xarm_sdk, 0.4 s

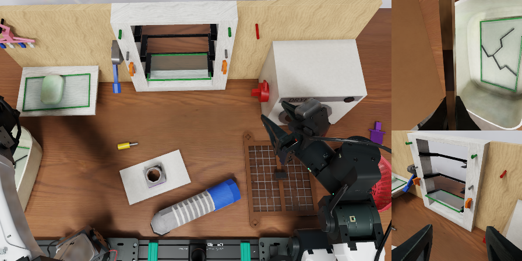R 263 -154 302, 82 54 -20, 55 -84 0, 48. L 217 473 222, 17 63 -76, -20 -73 -65, 5. Camera 13 8 914, 33 0 -94, 0 -100 0
right.set_servo_cartesian([263.4, -153.6, 302.3, 179.1, -78.5, 34.2])
right.set_gripper_position(445)
left.set_servo_cartesian([217.2, 473.4, 222.1, -139.3, 0.3, -15.3])
left.set_gripper_position(42)

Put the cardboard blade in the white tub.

right.set_servo_cartesian([263.4, -153.6, 302.3, 179.5, -78.5, 33.9])
right.set_gripper_position(443)
left.set_servo_cartesian([195.5, 523.7, 187.6, -143.1, -0.5, -8.5])
left.set_gripper_position(0)
